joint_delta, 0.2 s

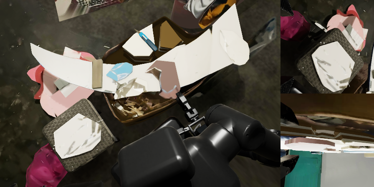R joints 46 -24 21 -96 57 29 -46, 193 -320 27, 96 -19 -21, 22 0 98, 36. L joints 41 52 44 -120 10 42 -68, 310 471 203, 36 -35 -87, -70 -71 -1, 82. Camera 151 -6 1142, 16 -14 -98, -65 -76 0

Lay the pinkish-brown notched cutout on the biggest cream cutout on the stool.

R494499499498500500507501
